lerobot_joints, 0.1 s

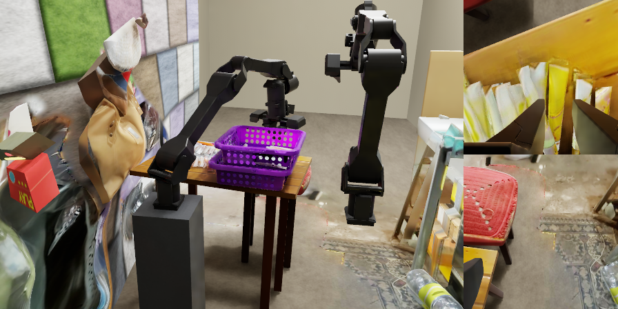R joints -1 71 73 -45 -1 -1, 353 -234 269, 74 0 -67, 0 -100 0, 86. L joints -28 143 132 -73 1 0, 449 -9 47, 10 -7 -99, -47 -88 1, 16. Camera -917 -84 456, 93 16 -32, 17 -99 0
{"right_j1.pos": -1.1, "right_j2.pos": 70.9, "right_j3.pos": 73.4, "right_j4.pos": -44.8, "right_j5.pos": -0.9, "right_j6.pos": -0.6, "right_grip.pos": 100, "left_j1.pos": -27.9, "left_j2.pos": 142.8, "left_j3.pos": 132.0, "left_j4.pos": -72.6, "left_j5.pos": 0.9, "left_j6.pos": 0.4, "left_grip.pos": 18}

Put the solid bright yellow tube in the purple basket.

{"right_j1.pos": -1.1, "right_j2.pos": 70.9, "right_j3.pos": 73.4, "right_j4.pos": -44.8, "right_j5.pos": -0.9, "right_j6.pos": -0.6, "right_grip.pos": 100, "left_j1.pos": -29.1, "left_j2.pos": 143.3, "left_j3.pos": 132.4, "left_j4.pos": -72.4, "left_j5.pos": 0.8, "left_j6.pos": -1.6, "left_grip.pos": 19}
